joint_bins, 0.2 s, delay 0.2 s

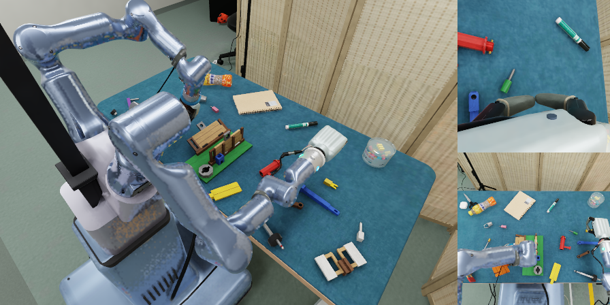R joints 4 -116 89 -79 -161 6 27, 507 -319 164, 41 40 -82, 90 -6 42, 0, tips -6 84 129, -3 111 135, -12 86 85, -30 85 81, -49 91 78. L joints -100 -93 -25 -69 -88 85 98, 286 128 107, -72 2 -69, 61 49 -62, 21, tips -8 72 134, -6 118 140, 5 86 86, 23 87 81, 41 93 79. Camera -130 -521 780, 49 47 -73, 68 -73 0

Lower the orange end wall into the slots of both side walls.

128 128 128 128 128 128 128 0 128 128 128 128 128 128 128 128 128 128 128 128 128 128 128 131 136 120 129 125 122 162 0 128 128 128 128 128 128 128 128 128 128 128 128 128 128 128
